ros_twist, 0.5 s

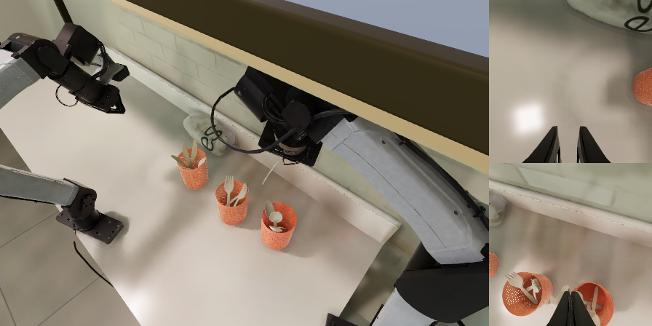R 215 -105 338, 61 12 -78, 1 -99 -14, 2. L 239 389 267, 49 -2 -87, -5 -100 0, 15. Camera -171 -170 713, 61 26 -75, 39 -92 0

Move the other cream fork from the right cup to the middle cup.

right_twist: {linear: {x: 0.014, y: 0.149, z: -0.086}, angular: {x: -0.29, y: -0.16, z: 0.27}}
right_gripper: {position: 0.000}
left_twist: {linear: {x: 0.000, y: 0.000, z: 0.000}, angular: {x: 0.00, y: 0.00, z: 0.00}}
left_gripper: {position: 0.015}
